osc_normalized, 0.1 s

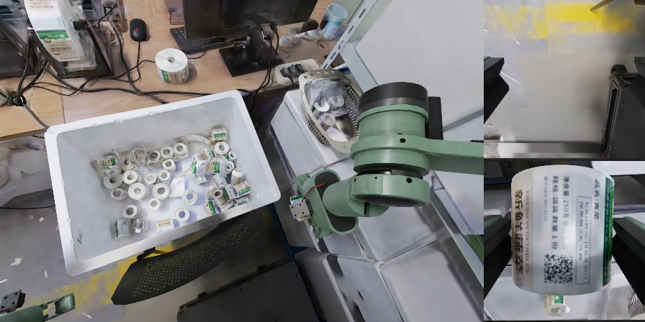R 409 -168 406, 1 -28 -96, 100 -6 3, 62. L 404 454 251, -3 0 -100, -1 -100 0, 75. Camera 424 89 880, 27 -28 -92, -35 -92 17

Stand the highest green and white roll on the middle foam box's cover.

[-0.089, -0.058, 0.074, -0.049, 0.016, -0.031, -0.28, 0.000, 0.000, 0.000, 0.000, 0.000, 0.000, -1.00]
